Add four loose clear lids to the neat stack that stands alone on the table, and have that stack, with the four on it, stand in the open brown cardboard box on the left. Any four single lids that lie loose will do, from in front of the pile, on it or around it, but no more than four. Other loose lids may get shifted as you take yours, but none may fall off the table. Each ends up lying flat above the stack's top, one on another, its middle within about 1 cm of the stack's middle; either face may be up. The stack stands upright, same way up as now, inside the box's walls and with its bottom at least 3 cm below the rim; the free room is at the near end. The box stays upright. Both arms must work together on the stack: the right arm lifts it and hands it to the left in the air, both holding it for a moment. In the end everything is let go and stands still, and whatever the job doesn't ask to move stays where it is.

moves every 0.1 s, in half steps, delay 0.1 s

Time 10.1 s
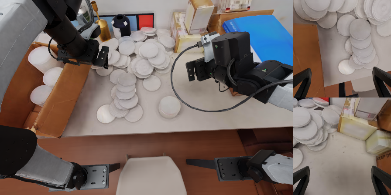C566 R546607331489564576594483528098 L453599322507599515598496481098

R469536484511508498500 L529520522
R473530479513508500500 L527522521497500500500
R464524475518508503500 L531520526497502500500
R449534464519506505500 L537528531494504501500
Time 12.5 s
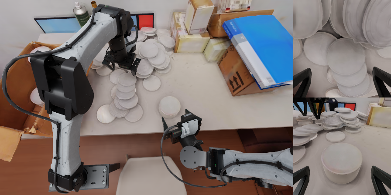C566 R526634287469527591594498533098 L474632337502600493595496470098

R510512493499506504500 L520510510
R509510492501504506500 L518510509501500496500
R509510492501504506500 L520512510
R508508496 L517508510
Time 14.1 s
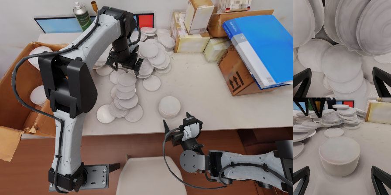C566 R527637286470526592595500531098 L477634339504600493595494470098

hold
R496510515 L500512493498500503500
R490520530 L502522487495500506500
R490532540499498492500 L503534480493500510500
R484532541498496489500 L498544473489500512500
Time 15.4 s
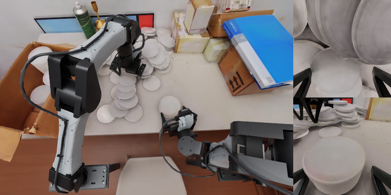C566 R525643296471526592596500530098 L479641336502599489595495470098

R475504519 L477522487491500508500
R479504514 L478518486493500510500
R482500511 L481514488494500508500
R483500510 L480510490495500506500
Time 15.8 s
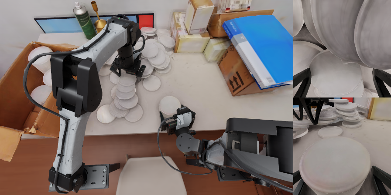C566 R525644297471527592595500530098 L479642336501599488595495470098

R483498510 L480510490495500506500
R483498510 L481512488495500506500
R484498508 L486510489495502506500
R488500506 L490504493
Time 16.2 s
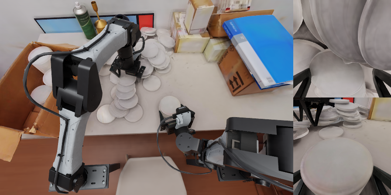C566 R523643298470526592595500531098 L478644335499599486595496470098

R493502502 L494502498
R496502502 L496502499
L497502498
hold
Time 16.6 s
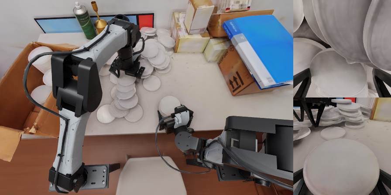C566 R522644298469527591595500532098 L477644335498599486595497470098

hold
hold
hold
R500500500500500500489 L498500499500498500492
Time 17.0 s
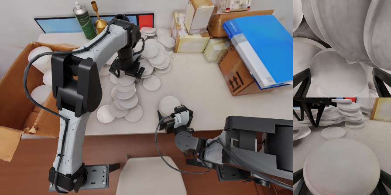C566 R522644298469527591595500532098 L477644334498599486595497469098

R500500500500500500489 L500500500500498500492
R500500500500500500495
hold
hold
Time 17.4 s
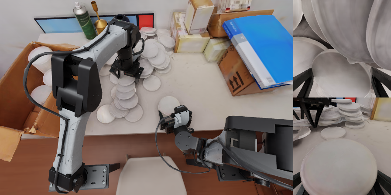C566 R522644298469527591595500532088 L477644334498599485595498469091

hold
R500500500500500500488 L502498501501500498484
R500500500502500501488 L500498503501500498484
R500500500500500500489 L502498501500500500492
R501500498500500500490
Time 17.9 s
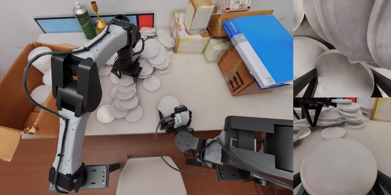C566 R522644298469526591595500532088 L477644334497599486595498469077

R501500498500500500490
hold
R501476498 L503472490
R502454497 L506446479
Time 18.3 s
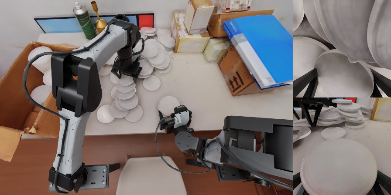C566 R522643298469527591595499532088 L476644333497599484595498469076

R499444492 L519424472507494498500
R495438486503500510490 L533406473514486495500
R498446483503502510490 L544388468518482496500
R498458486503502510490 L539408475515486496500
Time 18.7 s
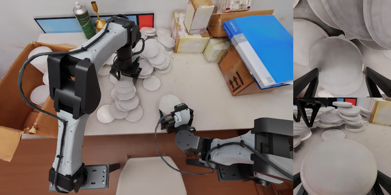C566 R522638297470529591594496533088 L477638329496598482596499473075

R500468493504504511490 L546424472515478496500
R502476497504506511490 L556432470515468496500
R502480497504504508490 L559430465515464496500
R501480498504504508490 L567422458515462496500
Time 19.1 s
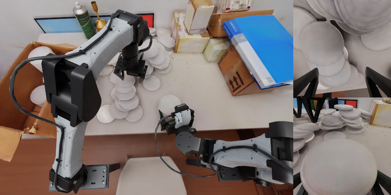C566 R522636296469529591594497533088 L484630325496599486598501482075

R501482498504504508490 L567420455515458496500
R503484500502504507490 L562424462517458498500
R503486500502502507490 L568422464519460495500
R501492498 L569420462522460494500
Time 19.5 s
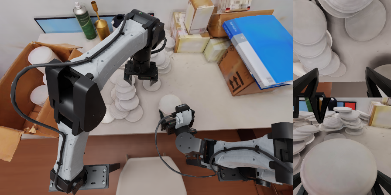C566 R522634296470527591595499532088 L494625317495599488600505498075

R501500498 L573420457522460494500
R503504500 L552430471519468495500
R503504500 L549442469518472493500
R503504500 L550452460518476493500
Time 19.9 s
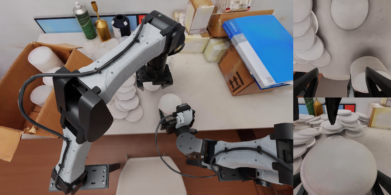C566 R522633296470526592595500531088 L505620310496600491599505513075

R503504500 L556456452518476493500
R503504500 L547458455516482495500
L545466454514482495500
L540474457514482495500
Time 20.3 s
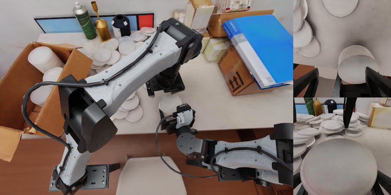C566 R522633296470526592595500531088 L514618301497600494597505522075

L539474459514484495500
L535472461512486497500
L524480478511490496500
L516488495511490496500
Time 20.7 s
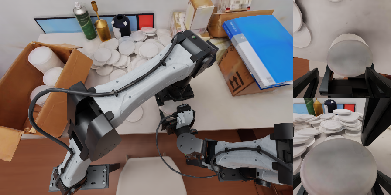C566 R522633296470526592595500531088 L521619295496600495596505527075

L512494501511494496500
L506496499508496499500
L504496498506498499500
L506498499506498499500
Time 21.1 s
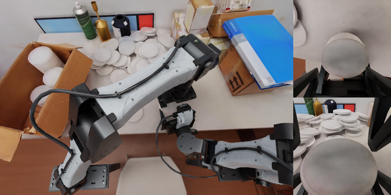C566 R522633296470526592595500531088 L522621295497600497595503530075

L506504502506500499500
L506510502
L504512501
L503508500
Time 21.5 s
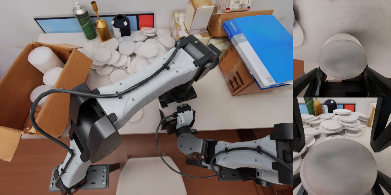C566 R522633296470526592595500531088 L523622296499600498595502530075

L501506498
L501504498
L501504498
hold
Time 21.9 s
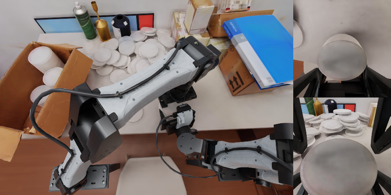C566 R522634296469526592595500532088 L523622296499600498595502530075

hold
hold
hold
hold
hold
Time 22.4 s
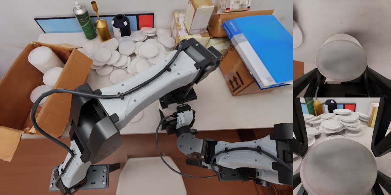C566 R522634296469526592595500532088 L523623296498600499595503530075

hold
L492478511504504495523
L483458522504508491523
L461458538503518492511
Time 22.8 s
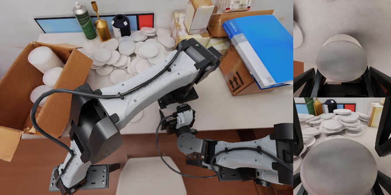C566 R522634296469526592595500532088 L523623296497600499596503529097

L442456554500526493500
L430456562499532492500
L451458541502528491500
L458462539501530488500
